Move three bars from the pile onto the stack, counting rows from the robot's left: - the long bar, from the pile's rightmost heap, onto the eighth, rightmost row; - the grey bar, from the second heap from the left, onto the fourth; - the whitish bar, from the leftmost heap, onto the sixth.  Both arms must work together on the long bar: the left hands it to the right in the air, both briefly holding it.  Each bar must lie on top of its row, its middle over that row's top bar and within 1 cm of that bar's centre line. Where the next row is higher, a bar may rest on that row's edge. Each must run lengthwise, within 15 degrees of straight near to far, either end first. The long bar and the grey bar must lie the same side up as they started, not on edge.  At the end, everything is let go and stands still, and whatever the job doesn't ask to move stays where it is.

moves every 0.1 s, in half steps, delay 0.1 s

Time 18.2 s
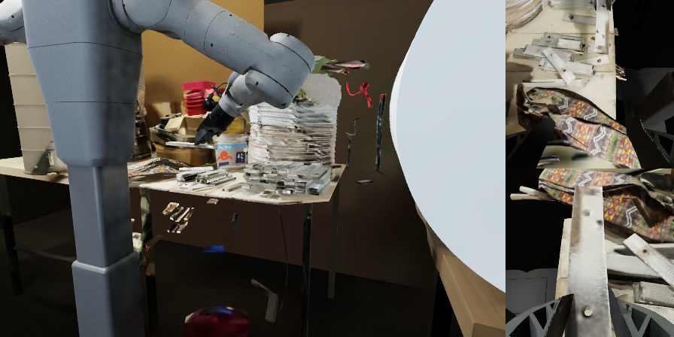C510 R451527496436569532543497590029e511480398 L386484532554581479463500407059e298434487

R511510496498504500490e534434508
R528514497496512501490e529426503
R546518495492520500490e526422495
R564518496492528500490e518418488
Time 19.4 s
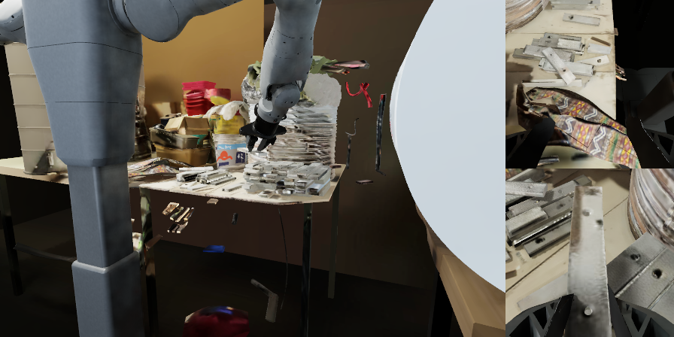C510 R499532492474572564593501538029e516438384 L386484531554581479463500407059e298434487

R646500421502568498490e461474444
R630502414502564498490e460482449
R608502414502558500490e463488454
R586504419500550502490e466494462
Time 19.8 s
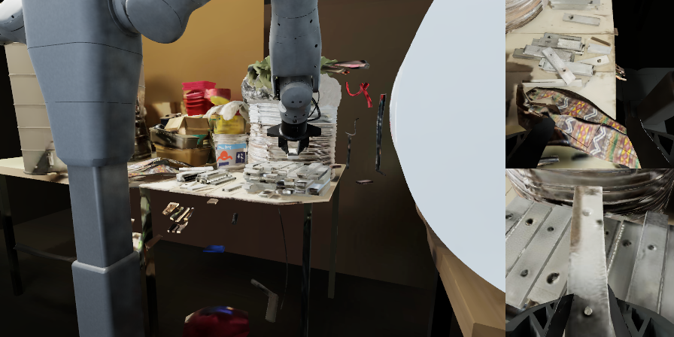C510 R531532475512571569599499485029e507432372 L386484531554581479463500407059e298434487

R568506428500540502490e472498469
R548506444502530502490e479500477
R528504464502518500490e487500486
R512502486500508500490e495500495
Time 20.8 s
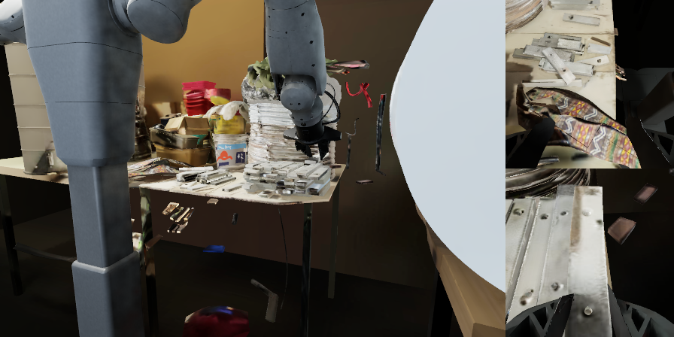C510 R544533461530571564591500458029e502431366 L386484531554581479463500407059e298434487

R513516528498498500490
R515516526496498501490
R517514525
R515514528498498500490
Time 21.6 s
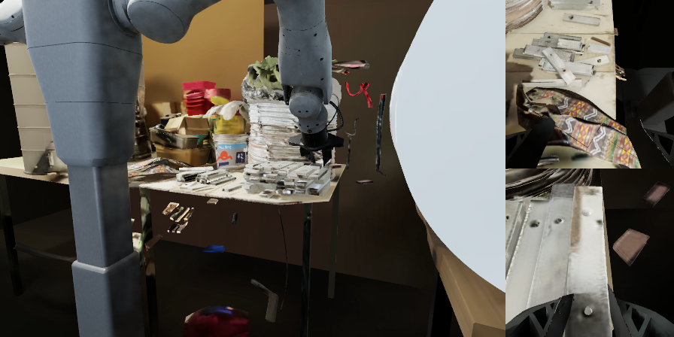C510 R549539471527573562592500460029e509437374 L386484531554581479463500407059e298434487

R503508504
R500512500
R500518498
R502514498
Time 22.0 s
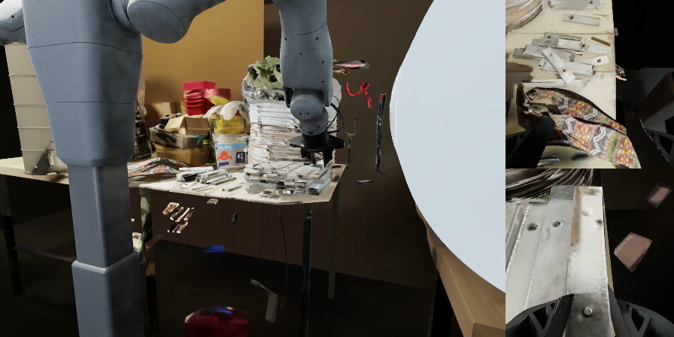C510 R550540472527573563592500460029e510438375 L386484531554581479463500407059e298434487

R501512496
R502512498
R499510496
R500506498
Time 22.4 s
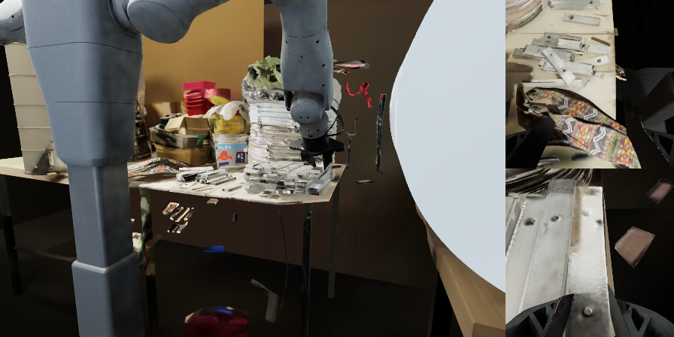C510 R550542472527573562592500460029e511439376 L386484531554581479463500407059e298434487

hold
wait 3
R502502498498500500514
R502500498498500500509
R500486498500500500507
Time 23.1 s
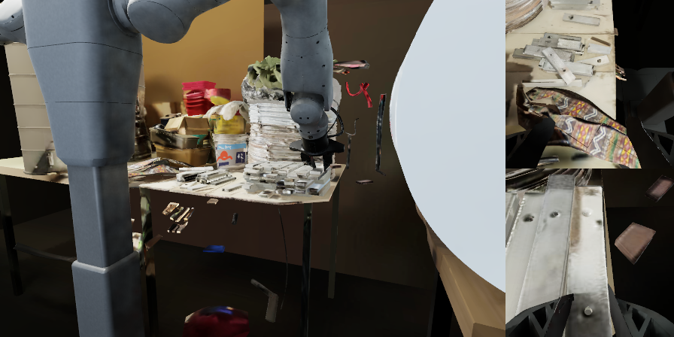C510 R550542472527574562592500460034e511439376 L386484531554581479463500407059e298434487

R497474494
R481454506502510500500
R463442519504520499500
R442442537506528497505
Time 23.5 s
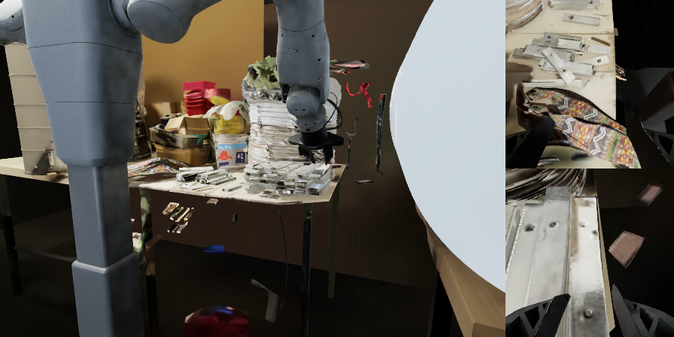C510 R548536471532573560589499455038e509437374 L386484531554581479463500407059e298434487

R437446543507532497505
R426448549508530499507
R430448548507530497500
R430446550507530497505
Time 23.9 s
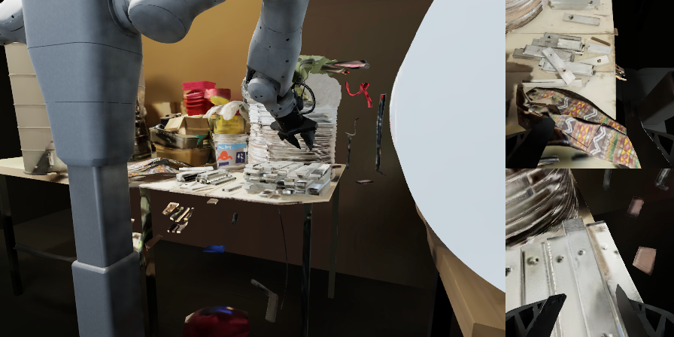C510 R538526478549570552575498433045e511440376 L386484531554581479463500407059e298434487

R430448548507530497500
R430448550507530497505
R430450550507530497500
R458468534506514497500
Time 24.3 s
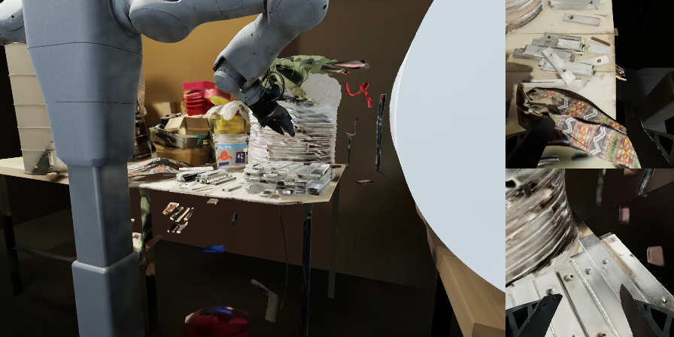C510 R525516486563566541555499416051e519447392 L386484531554581479463500407059e298434487

R481488518
hold
hold
R499500504498500502500e501500504
R492512514499500504500e503504518
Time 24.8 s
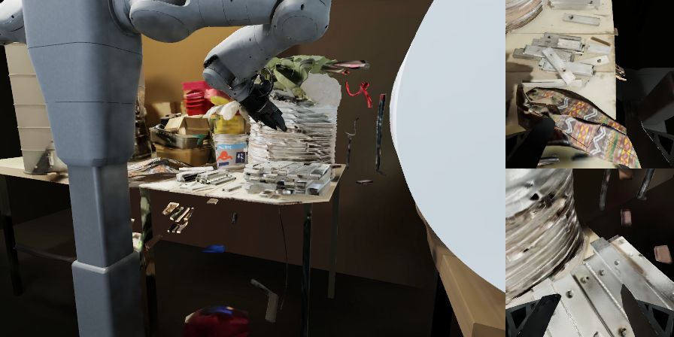C510 R521513489565565539552500415052e522450401 L386484531554581479463500407059e298434487

R485524527500502508500e505510538
R475540539496502513500e507516558
R467548551495504517500e506520574
R454554560494506520500e501520591
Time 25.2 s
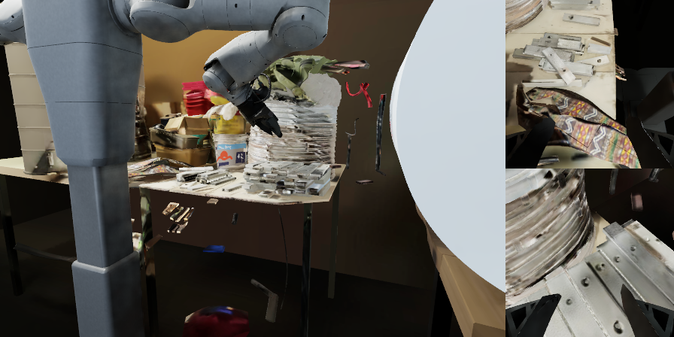C510 R517520495560571537550502414052e522452410 L386484531554581479463500407059e298434487

R442556568494506520500e493520605
R430558572494506520500e485520613
R420556572492508520500e473518617
R406550573492508520500e460516622
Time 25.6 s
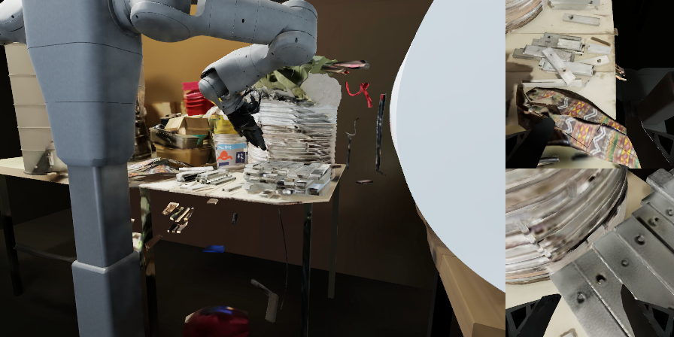C510 R504532508550581530545505411052e520457431 L386484531554581479463500407059e298434487

R396542573491508518500e448512622
R388536566491510516500e437508618
R383528561490510514500e427504611
R382520553492510514500e421500600
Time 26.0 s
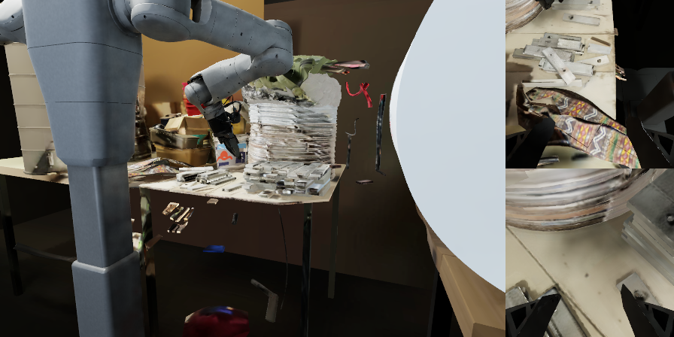C510 R481541521540589520538504408052e509459455 L386484531554581479463500407059e298434487

R382514545494510511500e417496587
R387508536494510509500e417496577
R395504528493510507500e418494562
R408500521495508505500e428492550
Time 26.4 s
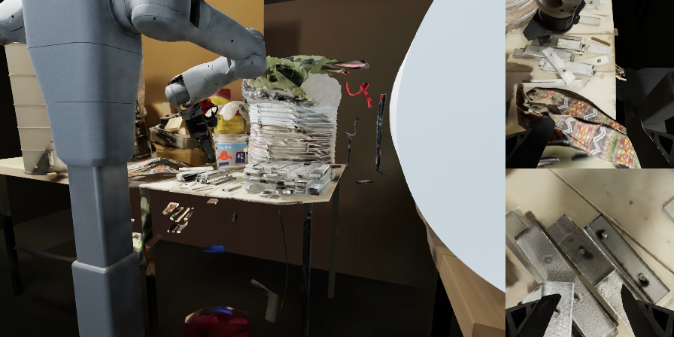C510 R457544528534593512530501405052e493459472 L386484531554581479463500407059e298434487

R425498514497506505500e440492536
R445498508498504502500e456494525
R469498506e474496513
R486498503e489498506
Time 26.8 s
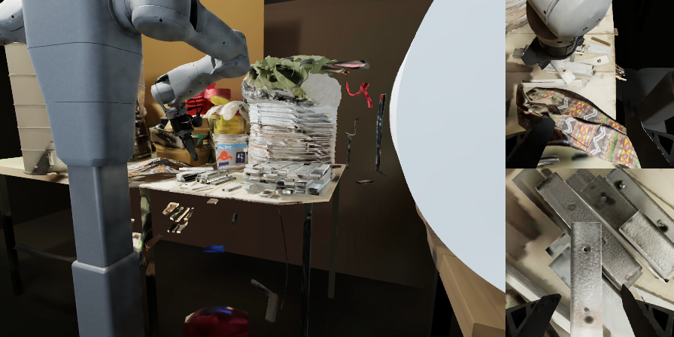C510 R443544530532594509526500404052e482458480 L386484531554581479463500407059e298434487

hold
hold
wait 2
R504512501
R506522501
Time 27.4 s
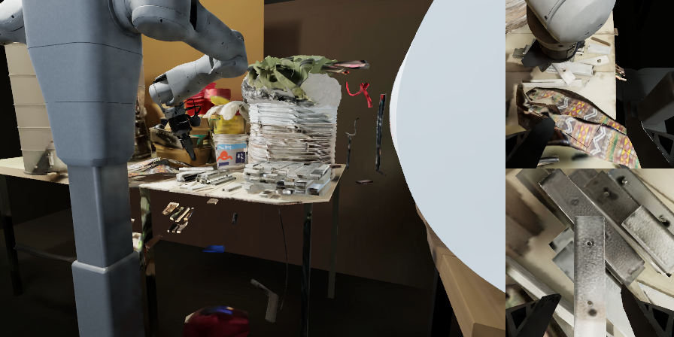C510 R442544531532594509526500404052e481458480 L386484531554581479463500407059e298434487

R506530501498500502492
R506528501500500502492
R506520501500500500495
R504516499
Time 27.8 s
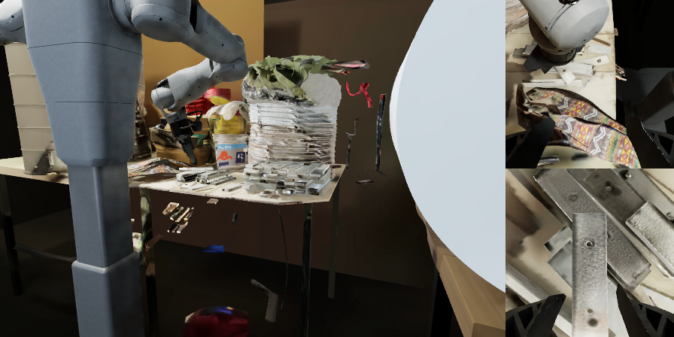C510 R443549531531595508526500404044e481460480 L386484531554581479463500407059e298434487

R502514502
R500516500
R500514502
R498514500
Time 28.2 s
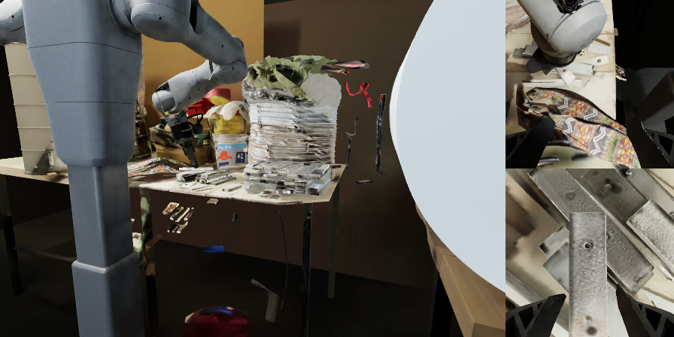C510 R444551531531595508526500404044e480462479 L386484531554581479463500407059e298434487

R498514500
R498510500500500500460
R500504502500500500460
R500502502502500500470
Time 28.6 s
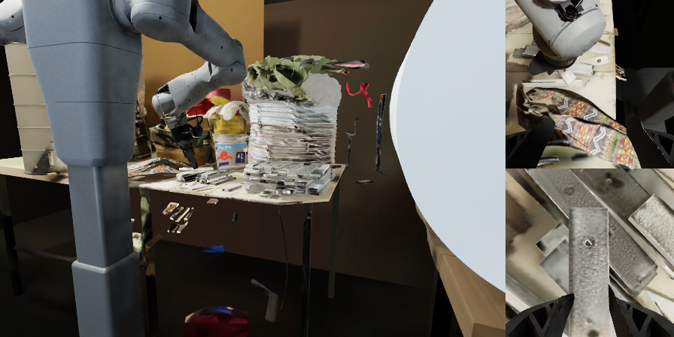C510 R444553531532595508526499403030e480463479 L386484531554581479463500407059e298434487

R500502500502500500472
R498502500500498500472
R498502500500498500472
hold
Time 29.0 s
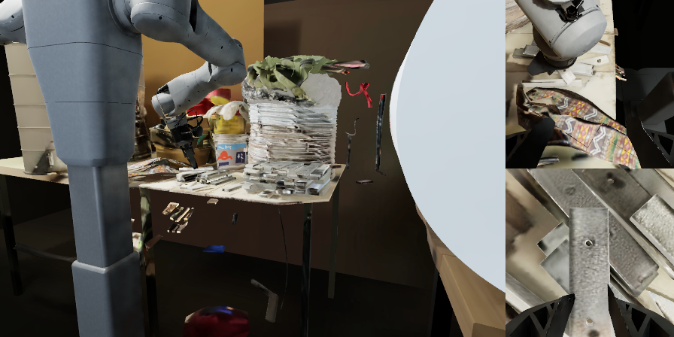C510 R444553531532594508527500404029e480463479 L386484531554581479463500407059e298434487

hold
R500488500
R500476500
R513456491502492500490
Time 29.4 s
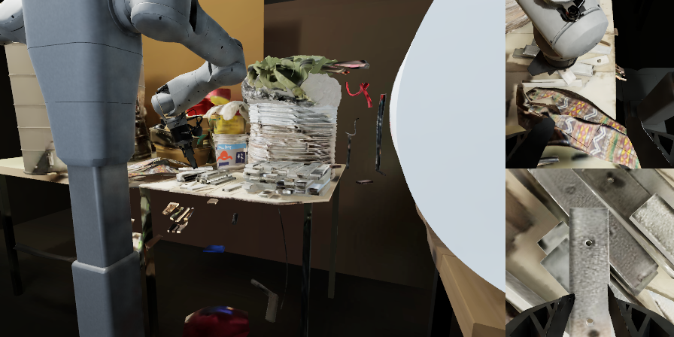C510 R443552531532594509527500404029e481462479 L386484531554581479463500407059e298434487

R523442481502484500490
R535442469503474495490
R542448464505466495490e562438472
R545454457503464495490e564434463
